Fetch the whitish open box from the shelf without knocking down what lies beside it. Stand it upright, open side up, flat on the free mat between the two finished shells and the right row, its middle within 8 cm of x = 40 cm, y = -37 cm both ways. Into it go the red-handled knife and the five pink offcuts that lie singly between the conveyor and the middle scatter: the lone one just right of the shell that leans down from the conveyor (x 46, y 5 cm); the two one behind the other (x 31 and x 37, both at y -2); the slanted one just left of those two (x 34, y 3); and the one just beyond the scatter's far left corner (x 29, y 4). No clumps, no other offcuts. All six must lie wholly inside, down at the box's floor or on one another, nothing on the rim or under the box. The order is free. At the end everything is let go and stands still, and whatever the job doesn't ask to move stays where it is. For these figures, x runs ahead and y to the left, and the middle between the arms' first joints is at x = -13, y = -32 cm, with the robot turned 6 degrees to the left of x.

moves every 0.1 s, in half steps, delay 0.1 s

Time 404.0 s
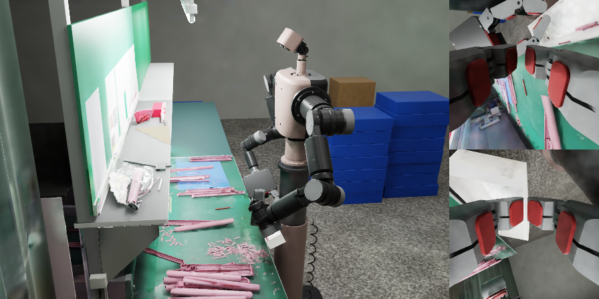C520 R558760694530569434593464505009e568684806 L538734682512549586484587453021e574657568

hold
hold
hold
hold
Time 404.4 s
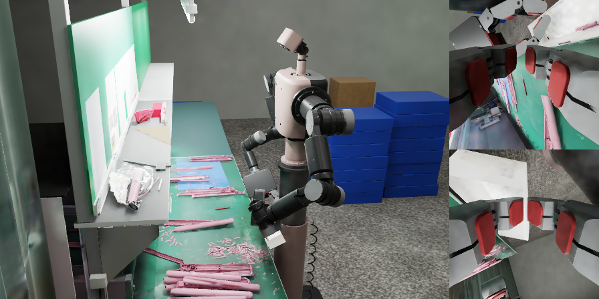C520 R558760694530569434593464505009e568684806 L538734682512549586484587453021e574657568

hold
hold
hold
hold
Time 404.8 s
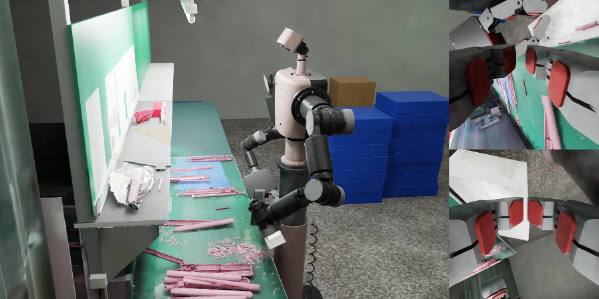C520 R558760694530569434593464505009e568684806 L538734682512549586484587453021e574657568

hold
hold
hold
hold
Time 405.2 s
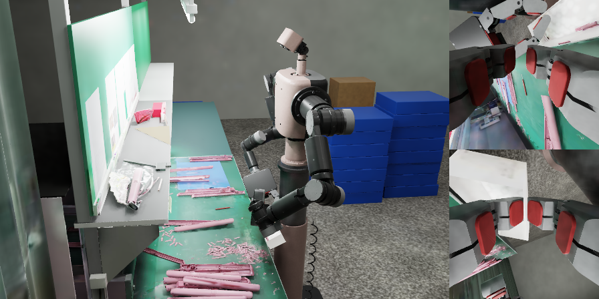C520 R558760694530569434593464505009e568684806 L538734682512549586484587453023e574657568

hold
hold
R500498502
R502496502
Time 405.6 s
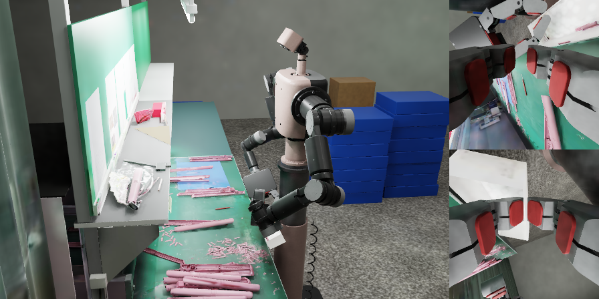C520 R558760694530569434593464505009e568684806 L538734682512549586484587453024e574657568

R502494500
R500496500
R500498498
Re511500493
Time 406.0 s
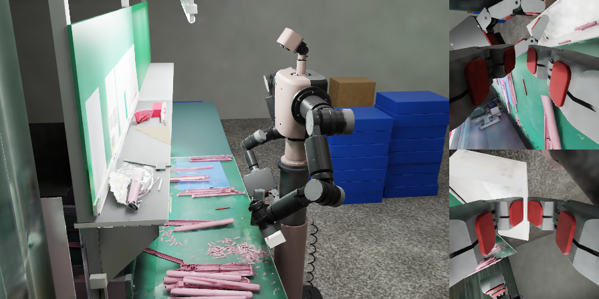C520 R557758694530569434593464505009e569684806 L538734682512549586484587453024e574657568

Re511500495
hold
hold
hold
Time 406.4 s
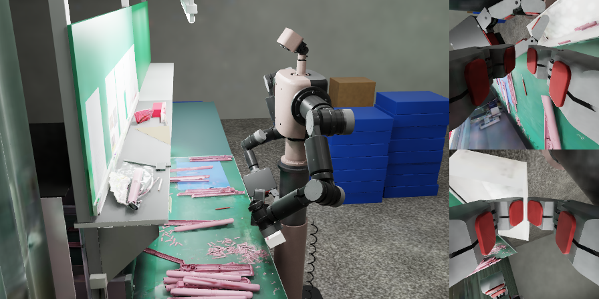C520 R557759694530569434593464505009e570684805 L538734682512549586484587453024e574657568

hold
hold
hold
hold
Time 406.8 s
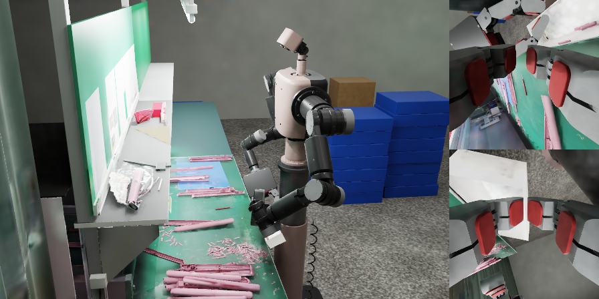C520 R557759694530569434593464505009e570684805 L538734682512549586484587453024e574657568

hold
hold
hold
hold
